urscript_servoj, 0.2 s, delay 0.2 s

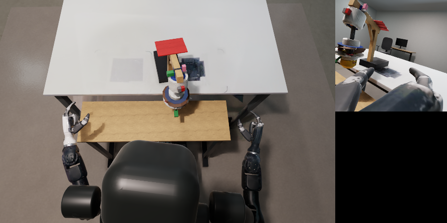R joints 11 -31 -6 -11 24 -7 -13, 381 -377 145, 77 62 15, 58 -78 21, 58, tips -1 78 171, 6 151 175, -6 102 117, -26 105 118, -44 107 116. L joints 6 15 28 -11 -13 0 -11, 384 369 143, 78 -59 22, 57 81 15, 76, tips -6 61 181, -5 153 188, 9 98 122, 27 101 123, 45 104 119. Camera 12 -37 1085, 37 1 -93, 4 -100 0
servoj([0.1887, -0.5356, -0.1110, -0.1857, 0.4134, -0.1292, -0.2339]) # right
rq_move(97) # right
set_thumb([-0.001, 0.078, 0.171]) # right
set_index([0.006, 0.151, 0.175]) # right
set_middle([-0.006, 0.102, 0.117]) # right
set_ring([-0.026, 0.105, 0.118]) # right
set_little([-0.044, 0.107, 0.116]) # right
servoj([0.0972, 0.2577, 0.4917, -0.1944, -0.2202, 0.0067, -0.1864]) # left
rq_move(45) # left
set_thumb([-0.006, 0.061, 0.181]) # left
set_index([-0.005, 0.153, 0.188]) # left
set_middle([0.009, 0.098, 0.122]) # left
set_ring([0.027, 0.101, 0.123]) # left
set_little([0.045, 0.104, 0.119]) # left

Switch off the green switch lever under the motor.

halt
